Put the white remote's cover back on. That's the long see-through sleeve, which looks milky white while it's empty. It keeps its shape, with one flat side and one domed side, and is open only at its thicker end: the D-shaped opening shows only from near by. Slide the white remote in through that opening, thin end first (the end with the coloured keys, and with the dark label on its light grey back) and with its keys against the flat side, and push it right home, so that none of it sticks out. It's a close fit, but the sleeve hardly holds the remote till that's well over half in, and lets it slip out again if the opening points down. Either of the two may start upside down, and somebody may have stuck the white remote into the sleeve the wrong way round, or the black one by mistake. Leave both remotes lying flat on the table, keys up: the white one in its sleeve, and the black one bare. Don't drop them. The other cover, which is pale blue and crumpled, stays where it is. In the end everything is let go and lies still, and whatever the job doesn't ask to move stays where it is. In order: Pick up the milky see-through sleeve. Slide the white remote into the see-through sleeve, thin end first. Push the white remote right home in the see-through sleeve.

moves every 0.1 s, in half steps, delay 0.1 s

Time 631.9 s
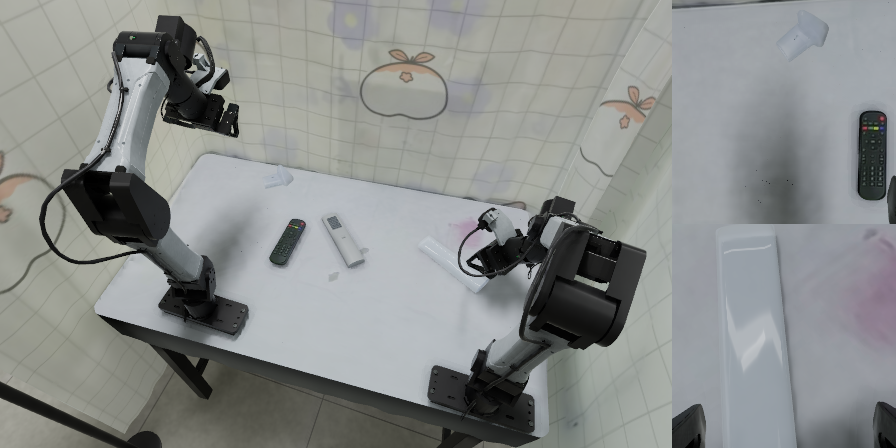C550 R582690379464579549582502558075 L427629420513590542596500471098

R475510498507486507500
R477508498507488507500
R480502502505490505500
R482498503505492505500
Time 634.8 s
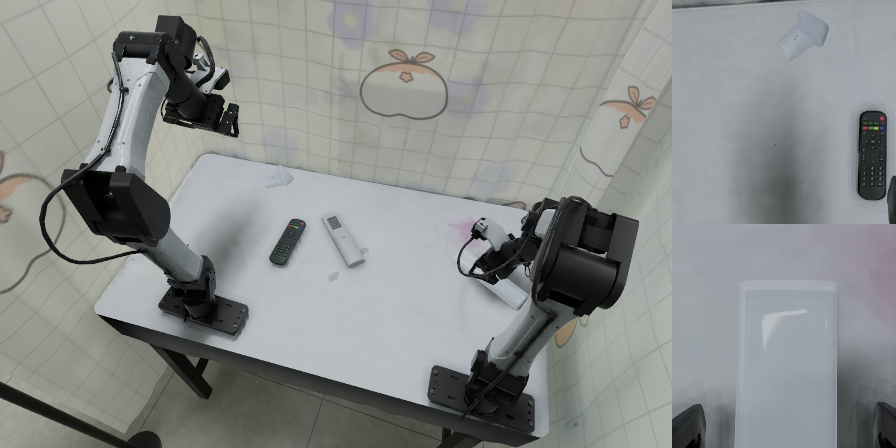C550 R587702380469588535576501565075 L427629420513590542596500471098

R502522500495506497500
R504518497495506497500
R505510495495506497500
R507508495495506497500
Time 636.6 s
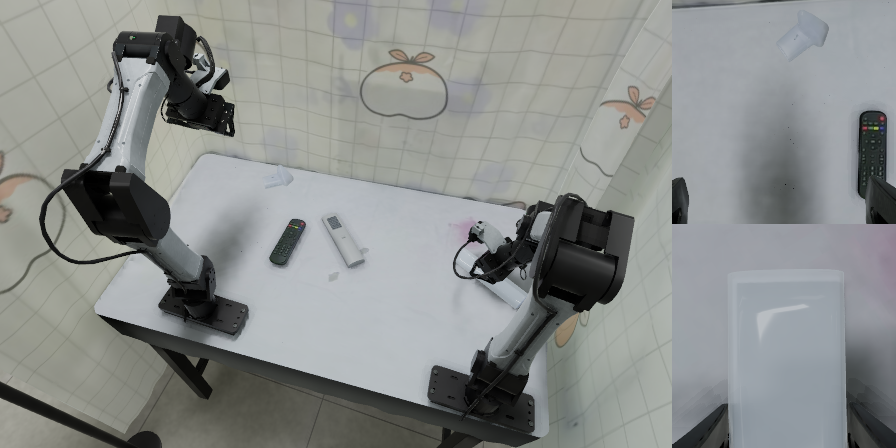C550 R587705380472590533578501563051 L427629420513590542596500471079

R501496504502500500460
R500496502502500500460
R501478504 L513502516506508497500
R499460506 L526504532511514496500
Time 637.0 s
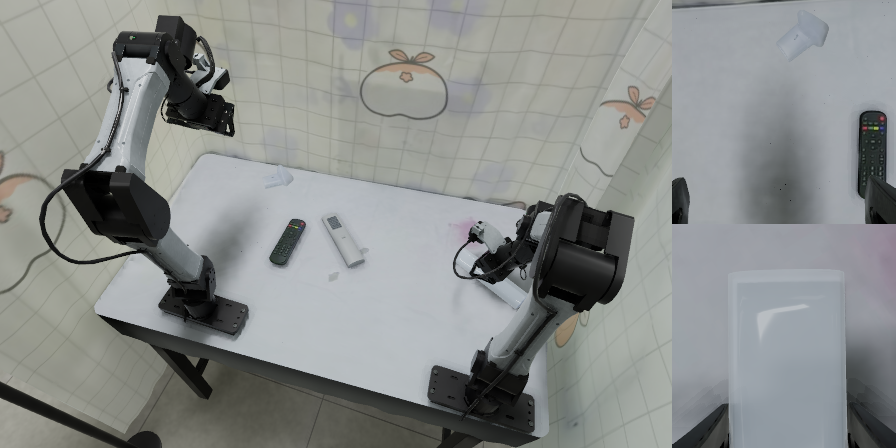C550 R587705379471590533578501563051 L427629420513589543596500471079

R495440517505504503490 L546508549519526492500
R495424538511508504490 L561510554523534490500
R498432543515508503490 L551510535515530493500
R483438552516512509490 L557510532515534493500
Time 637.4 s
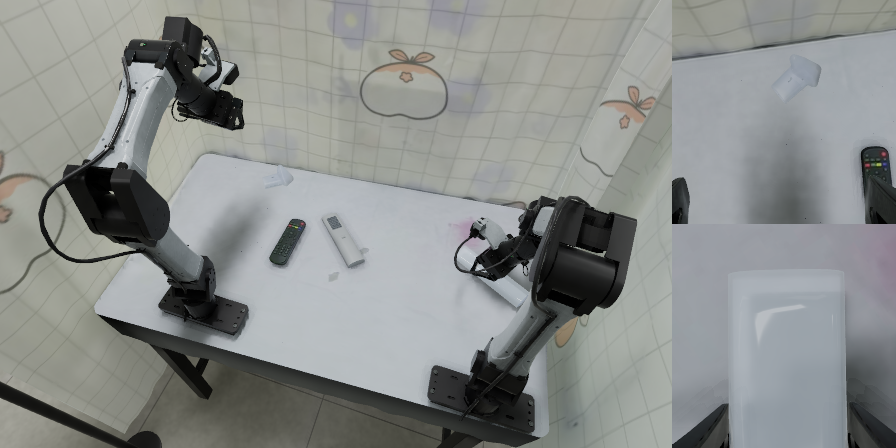C550 R587701379471590532579504561051 L432630430519583552593501463079

R470442558515518516490 L566506541521538492500
R473448550513514514490 L554508529515532493500
R470444556514516520490 L559512522515534493500
R465440563517520523490 L568506528523538492500
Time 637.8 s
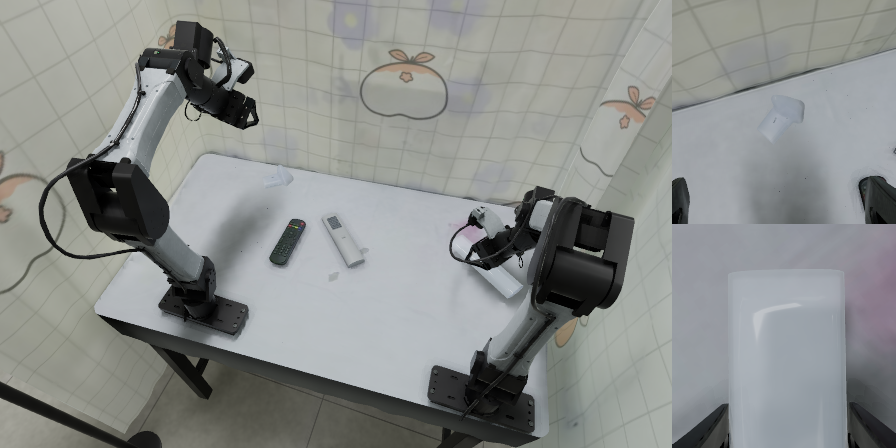C550 R583697384468588536583508555051 L440631438530577557587503451079

R455434573517522527490 L581504530527544491500
R448432571514522532490 L582504524527546493500
R445430567512522534490 L583506517529546493500
R443430565511522537490 L582508513529546495500
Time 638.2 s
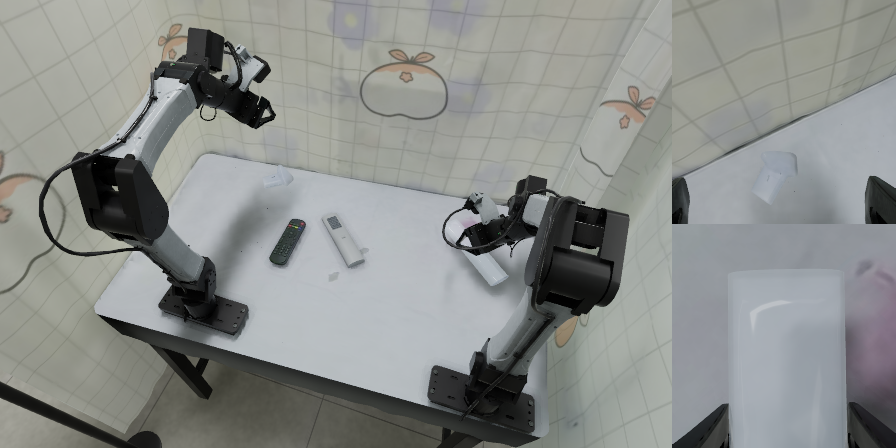C550 R576690394462581545588516545051 L453630447546562564575511435079

R440430560507520539490 L582508503529546495500
R437430556505518540490 L581504497530546497500
R435430553503516540490 L577506490530546497500
R434432549502514542490 L577506488532546496500
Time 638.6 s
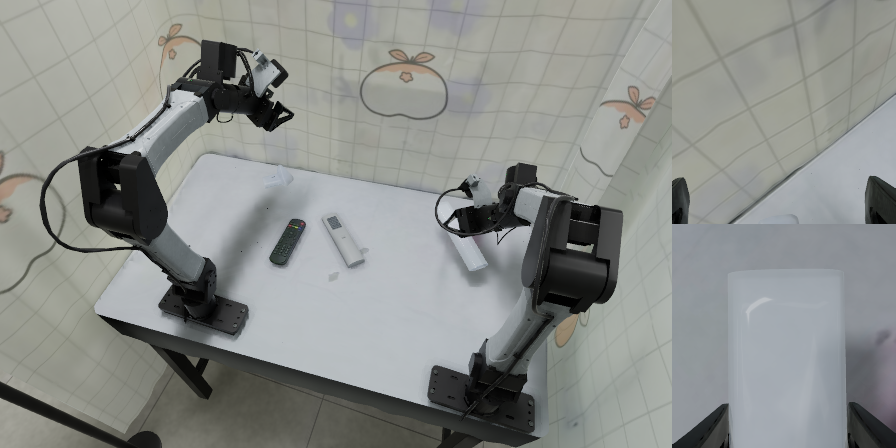C550 R566683402454573550588530537051 L465629451560548563561523424079

R433432545500514543490 L574508480532546496500
R431432543498512543490 L573508474532546498500
R430432537494510544490 L569508467534544498500
R429432535494508544490 L568506463536544497500
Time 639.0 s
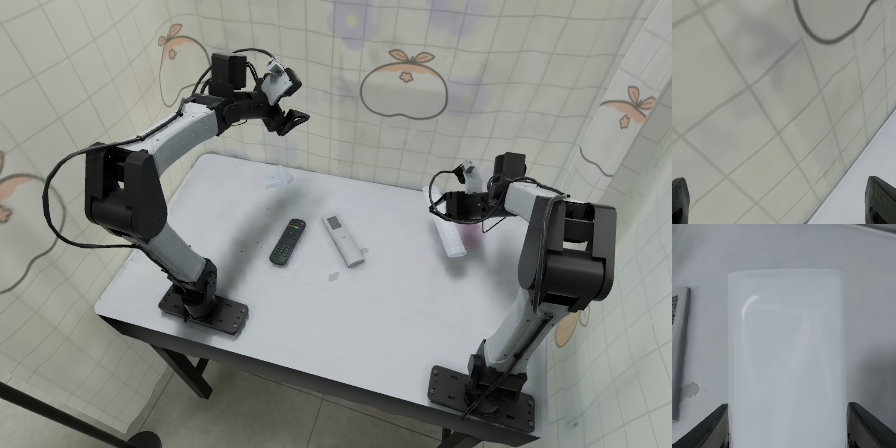C550 R558676407446565553584544531051 L475628452572536559548536420079

R429434532492504542490 L563510456534542498500
R427436526490502543490 L560510452536542497500
R427434524488502543490 L555510447536542497500
R428434519487500541490 L553512443536540497500
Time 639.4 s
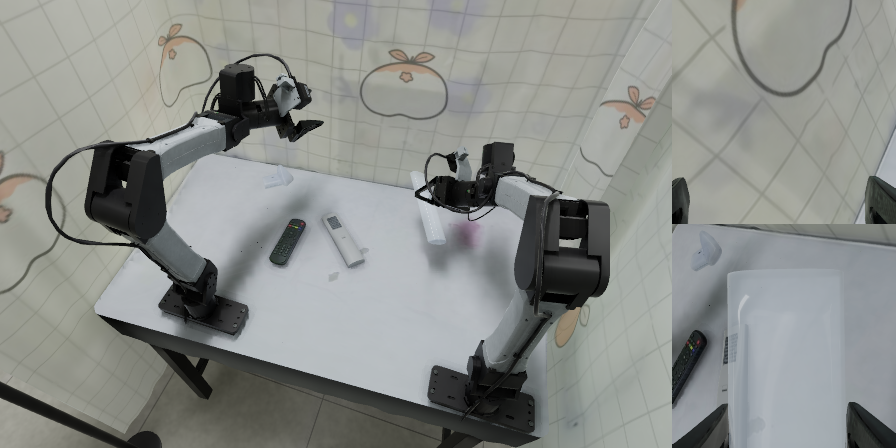C550 R546667411435555553574562525051 L487626447585519549533554423079

R428434515485498541490 L550514438536540499500
R427434512483496540490 L547514434536540499500
R428434509483494540490 L542514429538538499500
R428432507483494538490 L537516426540538497500
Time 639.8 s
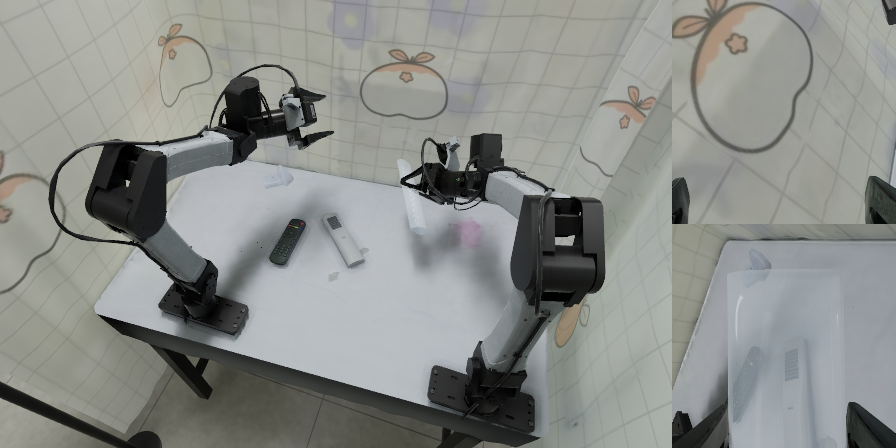C550 R535658413426546549561576520051 L495624439593507536522570432079

R429434501481492538490 L532518423540536497500
R429436499478490537490 L528520422538536497500
R432436494478490535490 L525522418538536497500
R431436492478488533490 L521522417540534497500
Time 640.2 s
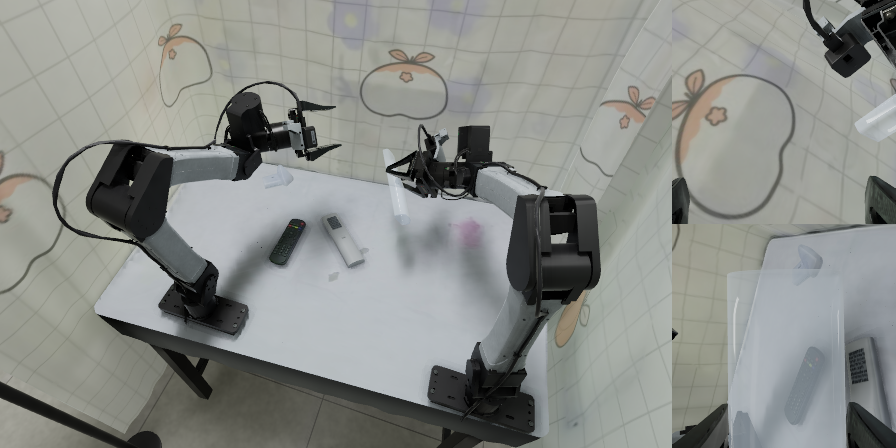C550 R526651412419539543549586514051 L499623429597497523516582445078

R433436488476486533490 L517524414540534497500
R432434486475484531490 L512526412540532497500
R436438483475484529490 L508526409542532496500
R440442483476484527490 L505526416538530497500
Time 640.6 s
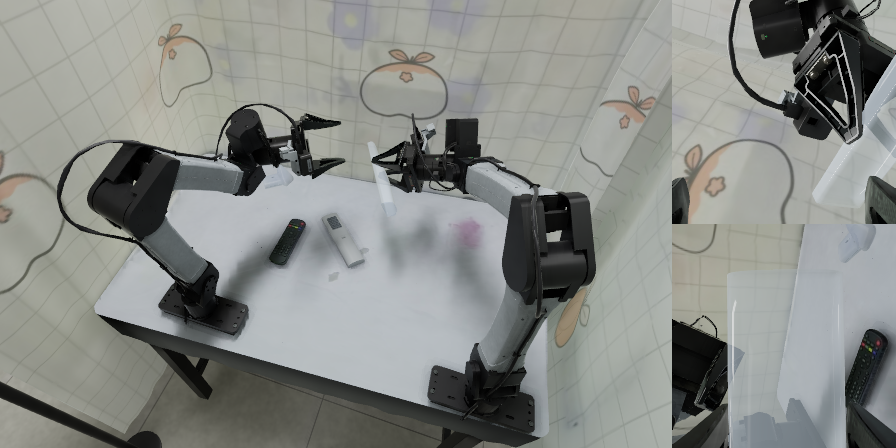C550 R517643410411531535535594505051 L502623415599488506513592464078

R455452486482486522490 L502524436528522499500
R463458487485488517490 L500522445524520498500
R468462490486488515490 L497518452522516498500
R468462490490488512490 L498520456518516499500
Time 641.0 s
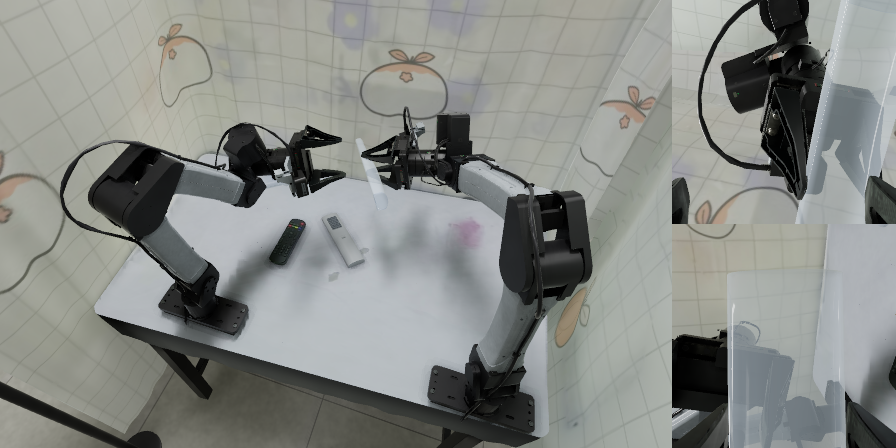C550 R510638407407525527524597495051 L503625403599485491513597480078

R470464491494490511490 L499516460516514499500
R475468495496492509490 L500514467512512500500
R479470496497492507490 L499514472510510500500
R481472495497492507490 L499512474510508498500
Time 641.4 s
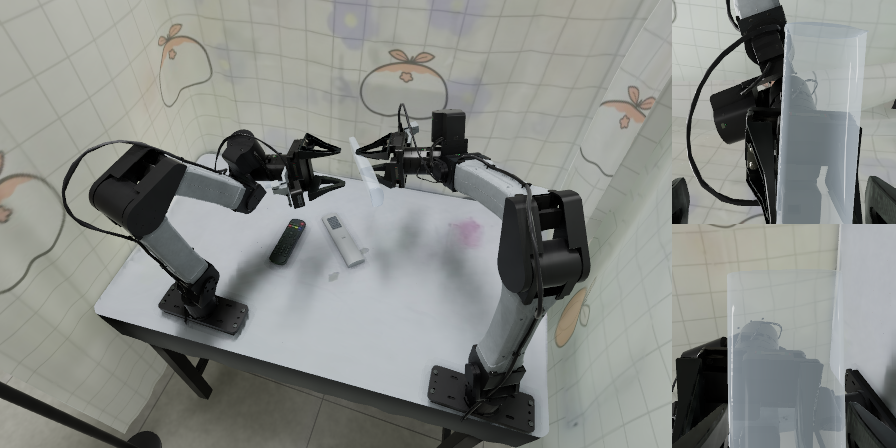C550 R507635406405522523521597491051 L502626398598485485513598486078

R481472495499492506490 L499512474510508498500
R479474494499492506490 L500512476510508500500
R481474495501492506490 L498512480508508501500
R486476499503492506490 L499510484506506501500
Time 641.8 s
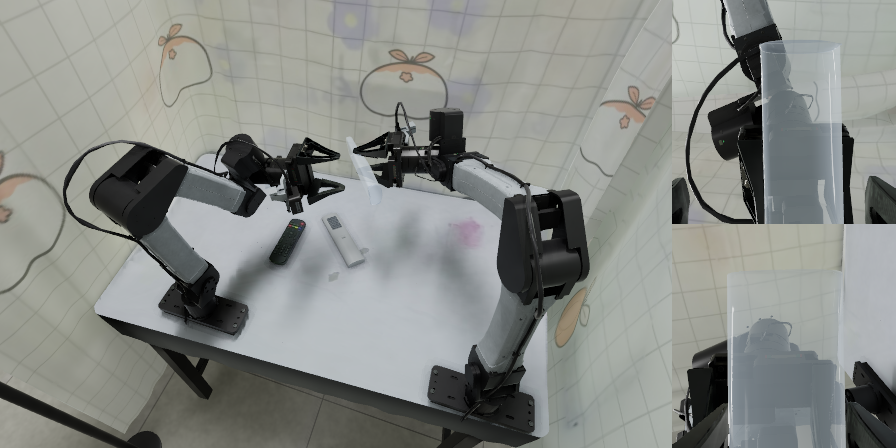C550 R506634405405521521519597488051 L502626395597484482514599490078

R488478500505494503490 L500508488
R490478502505494503490 L501508492
R490478502507496503490 L501506492
R490480502507496503490 L501506492
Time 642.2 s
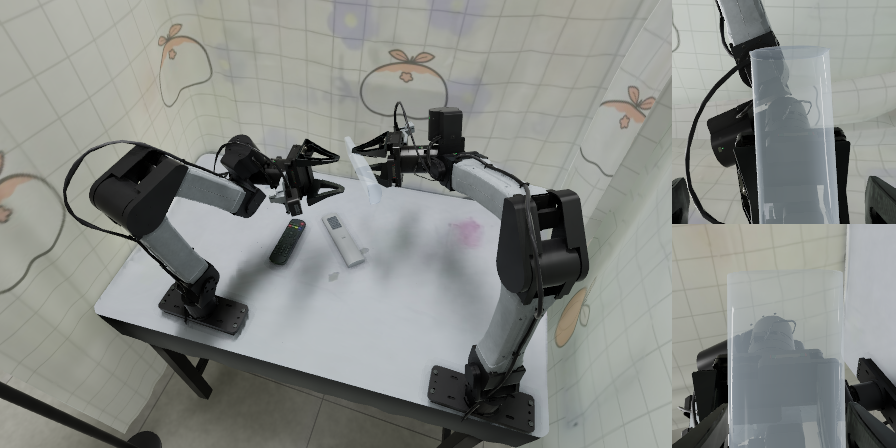C550 R505633405404520520518598487051 L502626394597485480514599492078

R492486499504496501490 L501506492
R494490501 L501506494
R498496500 L501504496
hold
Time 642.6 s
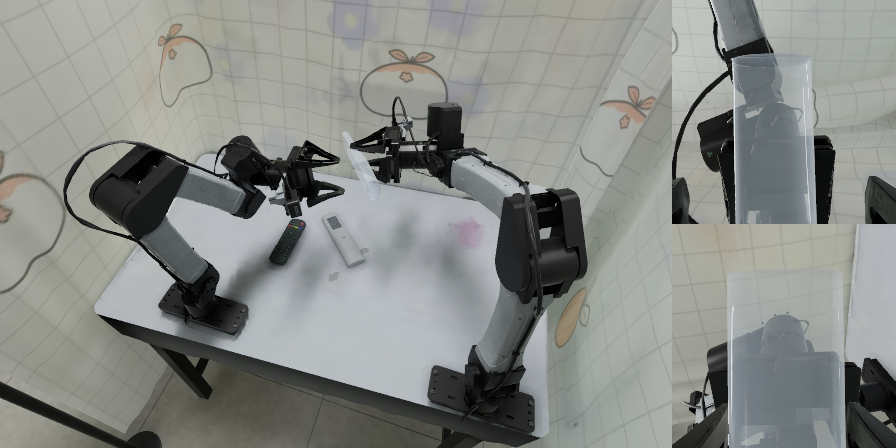C550 R504630405404519519517598490051 L502627394597485479514599492078

hold
hold
hold
hold
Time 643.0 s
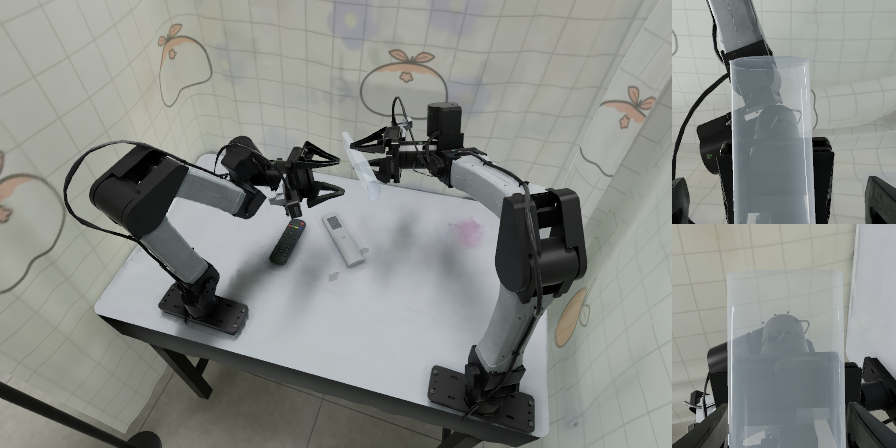C550 R504631405404519519517598489051 L502627393597485479514599493078

hold
L520494496
L539488491
L549478491503498495500
